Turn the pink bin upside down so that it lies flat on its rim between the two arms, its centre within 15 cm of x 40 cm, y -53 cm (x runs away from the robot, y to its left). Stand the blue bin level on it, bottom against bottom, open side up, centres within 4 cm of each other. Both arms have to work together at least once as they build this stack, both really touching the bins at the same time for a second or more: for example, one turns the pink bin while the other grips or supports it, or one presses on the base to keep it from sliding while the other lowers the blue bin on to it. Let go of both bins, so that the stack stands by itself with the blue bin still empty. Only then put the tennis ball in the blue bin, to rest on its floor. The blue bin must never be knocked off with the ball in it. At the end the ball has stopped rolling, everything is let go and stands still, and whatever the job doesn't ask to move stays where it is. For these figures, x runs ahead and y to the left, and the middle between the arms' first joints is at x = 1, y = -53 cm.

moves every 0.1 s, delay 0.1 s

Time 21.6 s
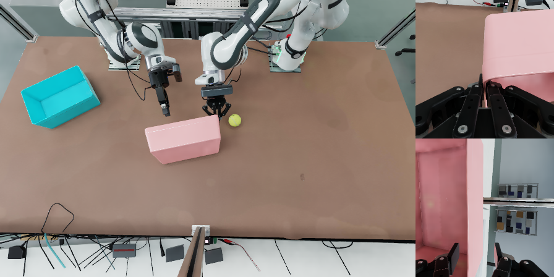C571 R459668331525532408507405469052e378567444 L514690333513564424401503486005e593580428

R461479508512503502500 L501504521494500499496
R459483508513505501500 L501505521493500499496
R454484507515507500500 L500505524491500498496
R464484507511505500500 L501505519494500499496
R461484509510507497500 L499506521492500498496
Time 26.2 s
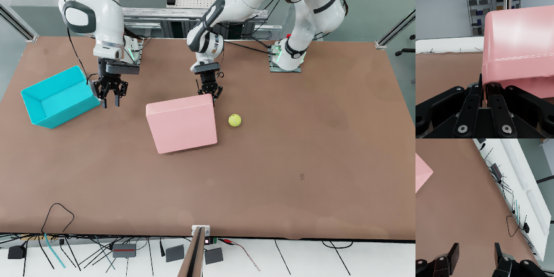C571 R404664336483567427450431448052e357565469 L508697360518512402402508483005e569594435

R502501497
R501500498
hold
hold
hold
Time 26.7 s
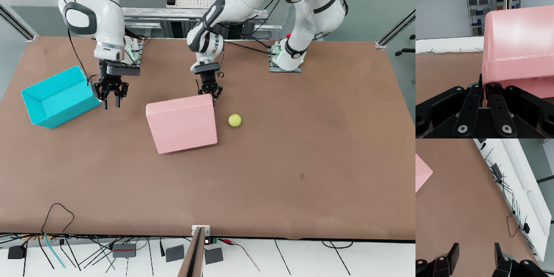C571 R405664335483567427451431448052e357565467 L508697360518512402402508483005e569594435

hold
hold
hold
hold
R488503504501507497500 L498505505499501501518
R475506507502514494500 L496511510499501501518
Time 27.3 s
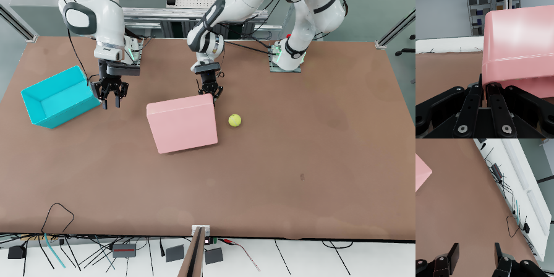C571 R405664335483567428450431448052e357565467 L509697360518512402402509483005e569594435

R464509509503521491500 L494515520504499501521
R459510511503524490500 L490516528508497501509
R458510513503524490500 L483520534512497500514
R458510514503524490500 L478522537515498499511
R468507513502518492500 L478516526512499498510
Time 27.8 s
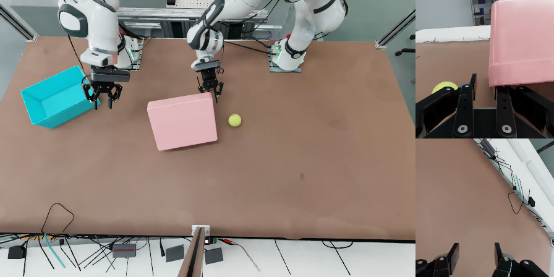C571 R393667336473573437432439459052e357565467 L509704369521521405402510481032e569594436

R468506514502518492500 L476520522512501495512
R466507515502520491500 L475526520513502493512
R472504514501516493500 L478523514510502494511
R469504514502517492500 L480526512508501495500
R466505515502520491500 L482529511508501496500
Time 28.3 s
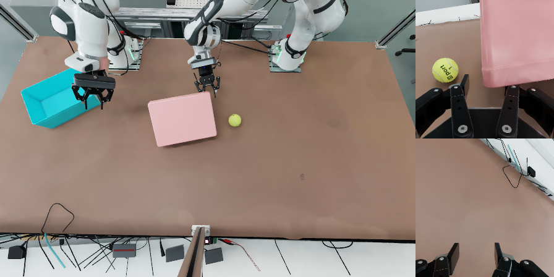C571 R381671338467578447419448474052e357565467 L505711379521535409403516484049e568595436

R461506516503523490500 L482533512508502496500
R458505515503525490500 L482534512508502496500
R458504515503525490500 L483534510507502496500
R459504514503526490500 L484534509507502496500
R460505513503526490500 L484534510507502496500
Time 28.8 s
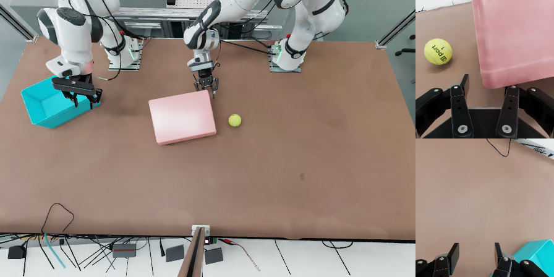C571 R367675342464585462408460496052e356565467 L503722384520544412403521488049e566599435

R460506513503526490500 L484533510507502496500
R460508512503526490500 L483523516504501497500
R460509511504526490500 L482515521502500497500
R461510510504526491500 L480507529
R461511509505526491500 L479502534
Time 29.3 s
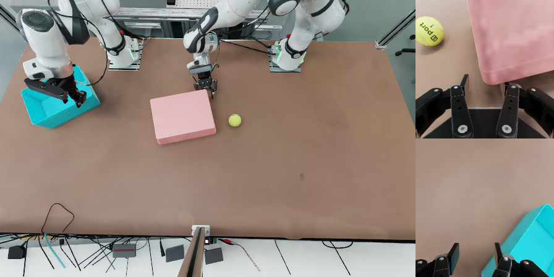C571 R351677346467592478407473525052e354565467 L502731390520550416403523490049e563603434

R461513508505526491500 L488492538503500500500
R461513507506526491500 L498484538507499501500
R472510505504519494500 L501484525506499501500
R474509504504517495500 L511475514510498503500
R476509505505517495500 L521471507514498504500
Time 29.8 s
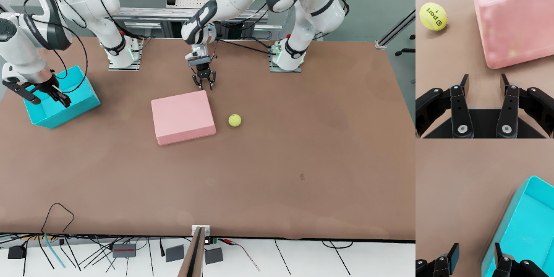C571 R338681349474596491415482549052e354565463 L500729403521556420403522490049e564600436

R478508506505516495500 L524471503514498504500
R473508506505518494500 L528465501516498505540
R470509506505519493500 L531463503517498506540
R473508506505517495500 L526467504514499505538
R469513507505518494500 L528466498515499506526
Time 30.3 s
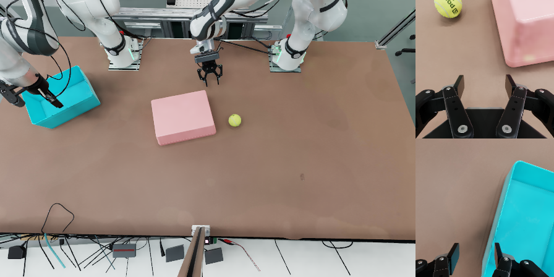C571 R329683351482598499426487566052e354565458 L509720406521574436402516487069e579586436

R470517508506519493500 L528469495516499506514
R475516507505516494500 L522475494513500505500
R479520506505511497500 L517479488510501504500
R487522504504506498500 L511484489508501503500
R492523503503503498500 L506488492507502503500
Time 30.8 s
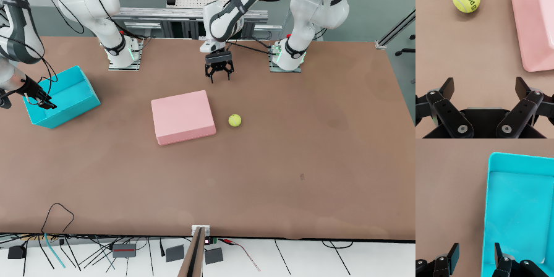C571 R319689353490599506440489579052e354565451 L520712404518586452402512485088e596573442

R493522502502502499500 L502490493506502503500
R492519502 L500491494505502502500
R493516502501501499500 L499491495504502502500
R494514502 L497491495503502501500
R495512503501501499500 L496491495503503501500
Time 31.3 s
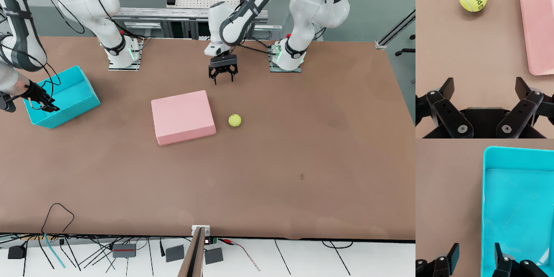C571 R318695354492599508443489581052e355566445 L523710401516590459402510483088e601571445

R495512503 L496491495503503502500
R495512503 L496491495503503502500
R496510502 L496491495502503501500
R497508503 L495491496501503501500
R498505503 L493492498500503501500
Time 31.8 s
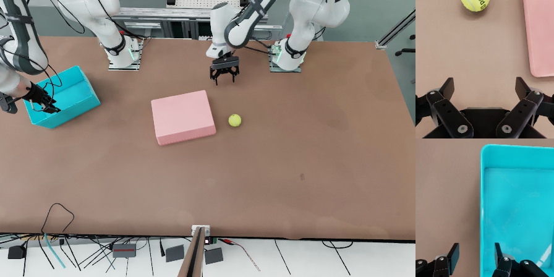C571 R316698354492599509444488582052e355567442 L525710400515591462402509483088e602570446

R498504502 L492493499500504501500
R498503502 L492493500500504500500
R498503502 L492493499500504500500
R499503502 L493494499
R500503502 L494495499
